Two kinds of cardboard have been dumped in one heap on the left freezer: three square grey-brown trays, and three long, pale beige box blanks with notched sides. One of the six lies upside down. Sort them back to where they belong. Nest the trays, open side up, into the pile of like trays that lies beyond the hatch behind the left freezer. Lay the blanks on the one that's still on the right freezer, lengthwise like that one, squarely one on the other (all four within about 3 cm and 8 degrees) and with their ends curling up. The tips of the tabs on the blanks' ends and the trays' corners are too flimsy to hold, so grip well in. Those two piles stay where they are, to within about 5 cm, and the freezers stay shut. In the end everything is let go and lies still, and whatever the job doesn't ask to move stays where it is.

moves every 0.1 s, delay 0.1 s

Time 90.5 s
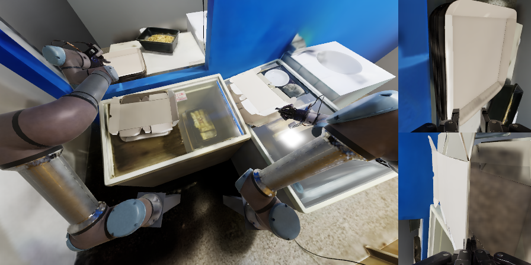C563 R639668377438540568525592469002 L344621441508562578474425561030

R508514497
R504508498
R502505499
R501503499
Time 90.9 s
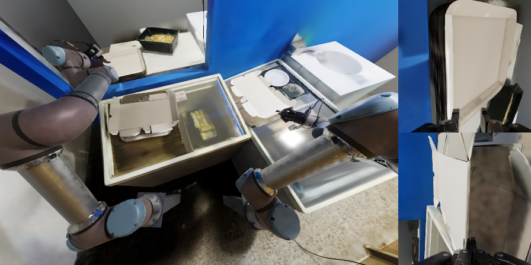C563 R642673376438540568525592469002 L344621441508562578474425561030

R500502499
hold
hold
hold
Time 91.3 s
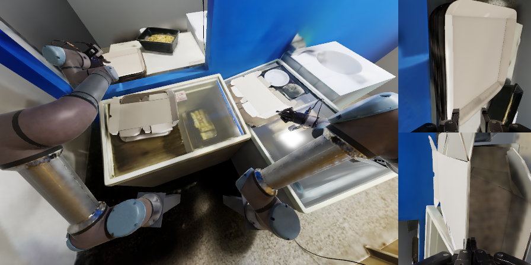C563 R642673376438540567524592469002 L344621441508562578474425561030

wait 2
R495503498
R490506497
R485509495
R482510495
R480511495
R481510495501500500498
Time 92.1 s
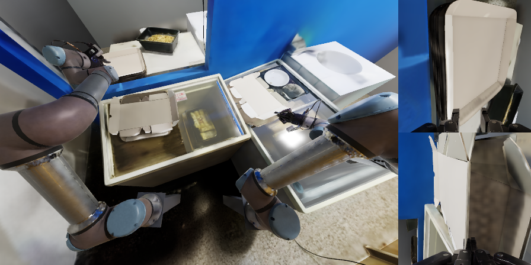C563 R639676375438540567524592468002 L344621441508562578474425561030

R482509495
R483508496
R486507496
R490508498
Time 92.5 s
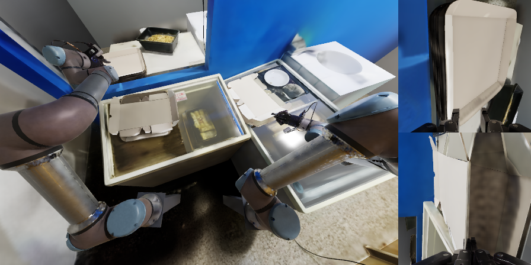C563 R635678373438539568524592469002 L344621441508562578474425561030

R493509499
R496510500
R497511500
R498510500
